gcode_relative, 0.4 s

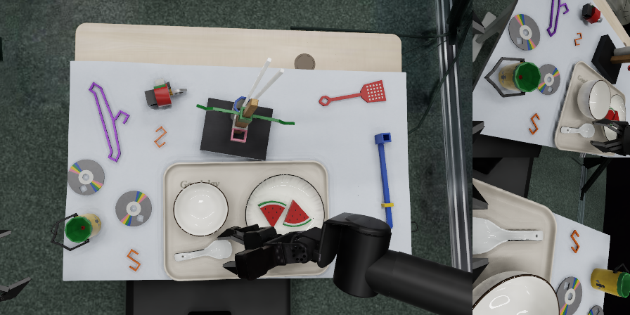R 142 -32 40, -16 69 -70, 98 20 -3, 52. L 153 363 126, 29 -65 -71, -91 -41 0, 86. Camera 298 16 867, 6 -8 -100, 1 -100 8

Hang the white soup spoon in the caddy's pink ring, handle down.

T1 G91 G1 X-1.9 Y8.2 Z-10.3 A0.0 B0.0 C0.0 S48.1
T2 G91 G1 X0.0 Y0.0 Z0.0 A0.0 B0.0 C0.0 S87.1
